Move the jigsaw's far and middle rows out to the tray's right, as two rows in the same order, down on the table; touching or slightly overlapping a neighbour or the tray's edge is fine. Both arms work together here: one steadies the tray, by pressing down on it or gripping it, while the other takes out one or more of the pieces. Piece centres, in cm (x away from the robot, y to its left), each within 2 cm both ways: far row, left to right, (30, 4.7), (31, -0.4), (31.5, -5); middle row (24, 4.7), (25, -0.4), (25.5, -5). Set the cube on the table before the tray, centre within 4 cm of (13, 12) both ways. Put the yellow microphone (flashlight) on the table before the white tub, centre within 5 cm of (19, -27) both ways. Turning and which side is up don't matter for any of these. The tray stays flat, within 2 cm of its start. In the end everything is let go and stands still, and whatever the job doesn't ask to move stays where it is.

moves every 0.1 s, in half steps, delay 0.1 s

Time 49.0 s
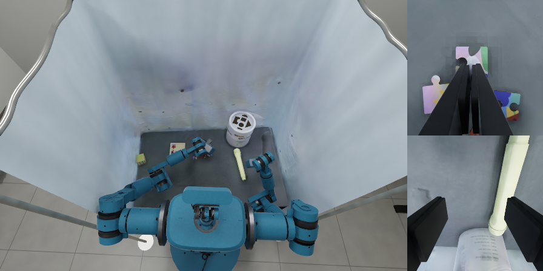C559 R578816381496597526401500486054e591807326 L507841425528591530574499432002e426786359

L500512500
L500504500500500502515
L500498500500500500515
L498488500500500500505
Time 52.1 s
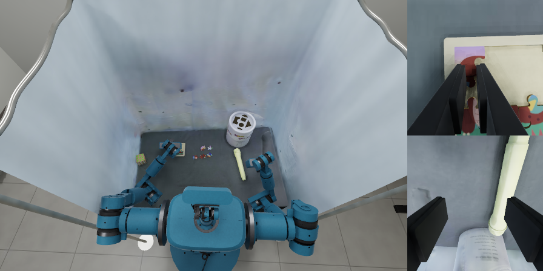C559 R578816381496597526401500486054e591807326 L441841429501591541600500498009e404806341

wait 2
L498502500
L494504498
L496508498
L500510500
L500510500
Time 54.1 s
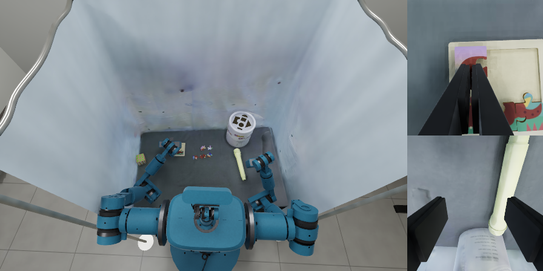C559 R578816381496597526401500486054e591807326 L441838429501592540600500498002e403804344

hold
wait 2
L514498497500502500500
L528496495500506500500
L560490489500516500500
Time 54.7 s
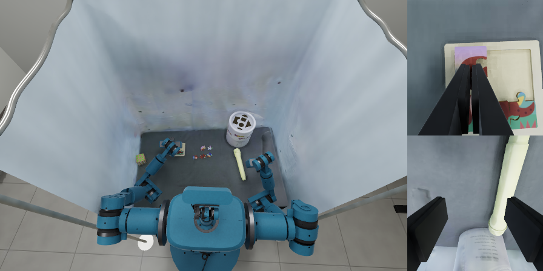C559 R578816381496597526401500486054e591807326 L444837429502592540600499496002e406804344

L585486486500522500500
L607490483502526500500
L621496478500530500500e533480520
L615510478500528500500e527480523
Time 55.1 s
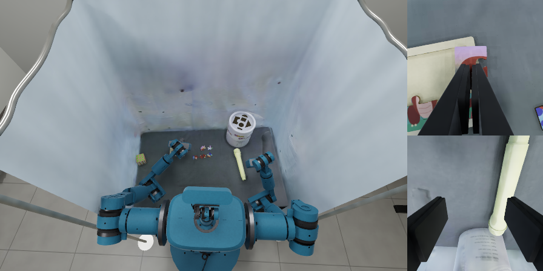C559 R578816381496597526401500486054e591807326 L467835424510592539597499476002e413802346

L601520485502526500500
L561532487500518500500
L522538495498512500500
L506526498498506500500e482498507
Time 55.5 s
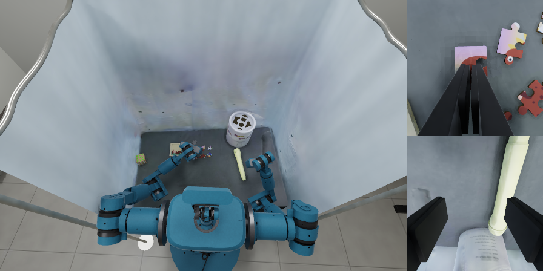C559 R578816381496597526401500486054e591807326 L481841423516591538592499462002e416799348

L500510498e484496509
L498502500502500502515
L500500500500500500515
L500488500500500500506
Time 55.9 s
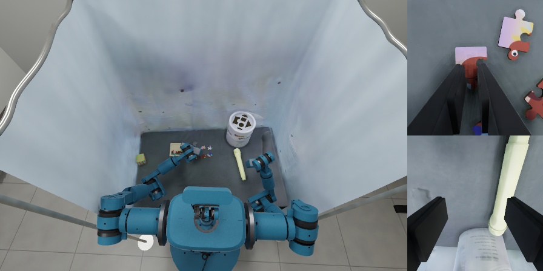C559 R578816381496597526401500486054e591807326 L481843422516591537592499461017e415799349

L500478500
L502448500500502500540
L500422500500500500540e502468534
L502450504500500500540
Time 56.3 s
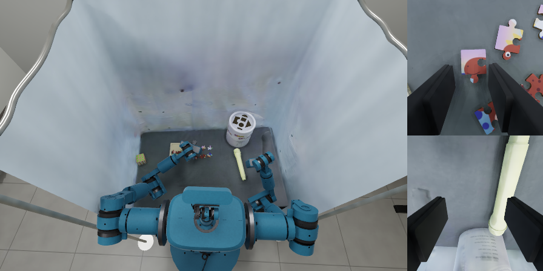C559 R578816381496597526401500486054e591807326 L481832422516592537592500462046e415797351

L500486504500502500527
L500500500500500500511
hold
hold
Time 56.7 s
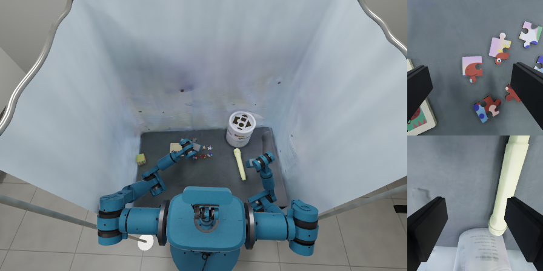C559 R578816381496597526401500486054e591807326 L481830422516591537592500461072e415794354

hold
L496500500e498502498
L488498505502502504500e498502498
L477498511502504508500e498500500
L465498516500506510500e498500500
L453496518501508514500e500502498
L445496521501510516500e500502498
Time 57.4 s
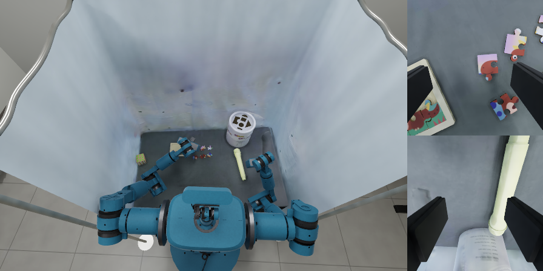C559 R578816381496597526401500486054e591807326 L473830425510592538590508456072e415795354

L437496521501512518500e498502498
L427496518499512520500e498502498
L421496514495512522500e498500498
L416498510493514524500e500500498
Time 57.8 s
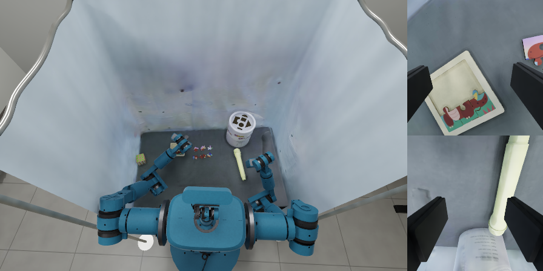C559 R578816381496597526401500486054e591807326 L457829429498593536582522447072e414795353

L412498506491516524500e498502496
L410500500489516523500e498502496
L410500492487516521500e498502496
L409502484483516521500e500502496
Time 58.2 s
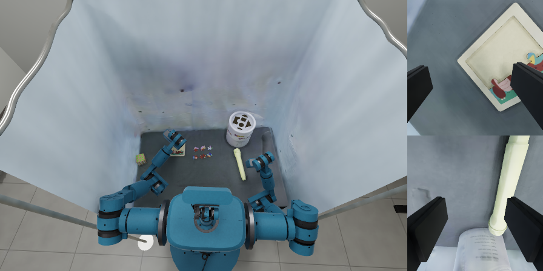C559 R578816381496597526401500486054e591807326 L437829429485595529569531434072e414795353

L413502478479516521500e502500498
L417502474479516517500e500500498
L420502470477516515500e500502496
L426504464475516513500e500502496
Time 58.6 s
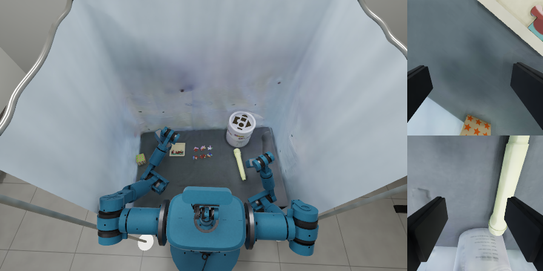C559 R578816381496597526401500486054e591807326 L418829423474595515554527420072e414796352

L436504461476514509500e500502496
L442504459476514507500e500502496
L448502458476514505500e502502496
L456502460478510503500e502502496
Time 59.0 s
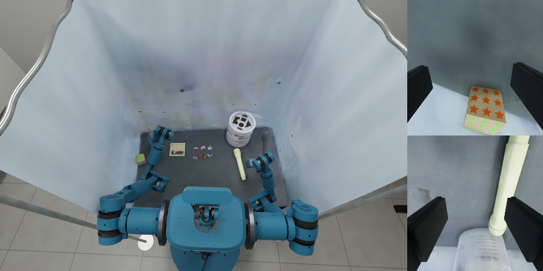C559 R578816381496597526401500486054e591807326 L404830414469595500542514410072e414796351

L464502466480510503500e500502498
L472502469484510501500e500502498
L479502475488506499500e502502496
L485500483490504500500e502500498
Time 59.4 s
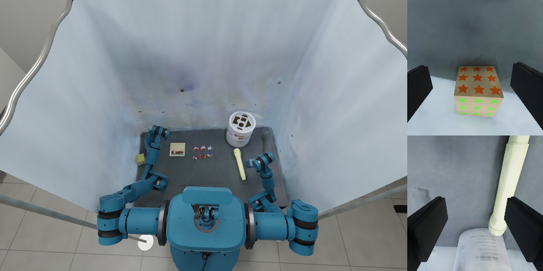C559 R578816381496597526401500486054e591807326 L398830407468594490535502406072e414796351

L492500490e500500500
L498500496e500502498
hold
hold
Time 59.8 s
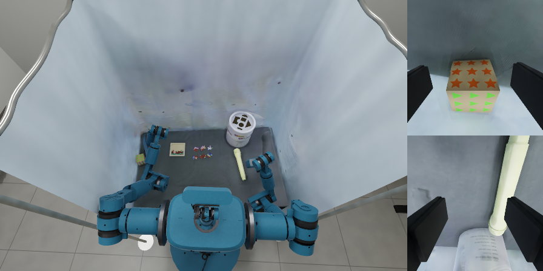C559 R578816381496597526401500486054e591807326 L397830406468594488534500406072e414797350

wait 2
L498506498500502500500
L494512498
L486522493500504500500
L479530489500508500500
L471532489e459520482
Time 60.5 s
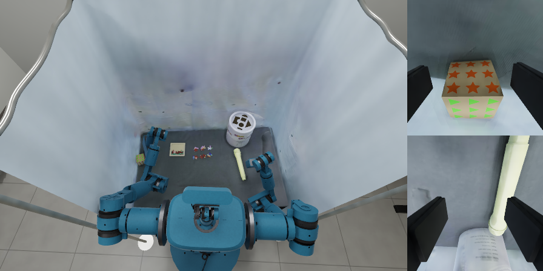C559 R578816381496597526401500486054e591807326 L394835405468594490531500405072e411799348

L467528490e455516486
L474518491
L486510495
L494504498500500500493
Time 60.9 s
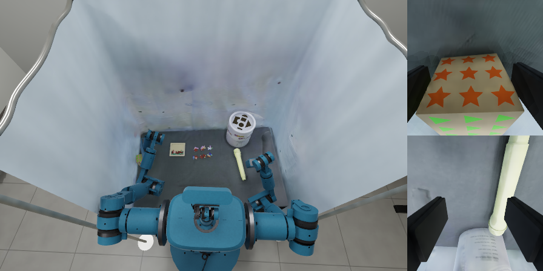C559 R578816381496597526401500486054e591807326 L389839403467594490530500405072e406802345

L498502498500500500493
L498500500500500500485
L500500500500500500485
L500500500500500500486
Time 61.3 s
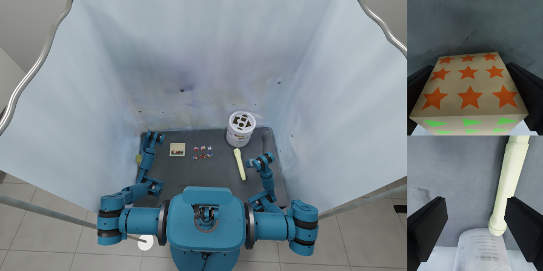C559 R578816381496597526401500486054e591807326 L389839403467594490530500405057e405802345

L500500500500500500488
L500500500500500500493
L500500500500500500493
L500492500500500500493
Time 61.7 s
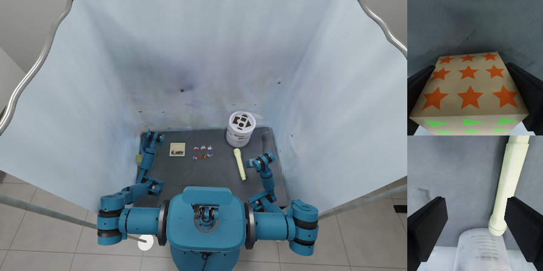C559 R578816381496597526401500486054e591807326 L389839403467594490530500405056e405802345

L500484500
L500480500
L500478502
L500488502
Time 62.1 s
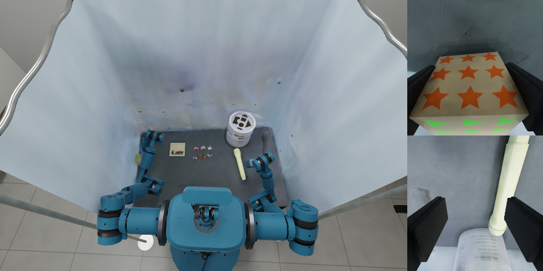C559 R578816381496597526401500486054e591807326 L389835403468594489530500405056e405801346

Le490498504
Le490498502
hold
hold
